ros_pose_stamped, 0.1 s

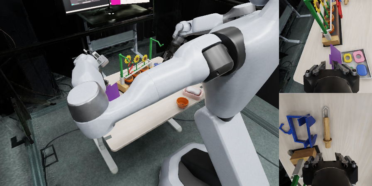R 553 -148 86, 1 45 -89, -100 -1 -2, 43. L 513 340 180, 43 -40 -81, -90 -27 -34, 22. Camera -252 611 825, 62 -41 -67, -56 -83 -1
right_pose: {position: {x: 0.5527, y: -0.1477, z: 0.0860}, orientation: {x: -0.694, y: 0.682, z: 0.159, w: 0.167}}
right_gripper: {position: 0.0427}
left_pose: {position: {x: 0.5132, y: 0.3400, z: 0.1805}, orientation: {x: 0.737, y: -0.603, z: 0.305, w: 0.019}}
left_gripper: {position: 0.0224}

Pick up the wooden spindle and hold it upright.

right_pose: {position: {x: 0.5556, y: -0.1540, z: 0.0834}, orientation: {x: -0.706, y: 0.674, z: 0.147, w: 0.158}}
right_gripper: {position: 0.0437}
left_pose: {position: {x: 0.5133, y: 0.3401, z: 0.1804}, orientation: {x: 0.737, y: -0.603, z: 0.305, w: 0.019}}
left_gripper: {position: 0.0230}
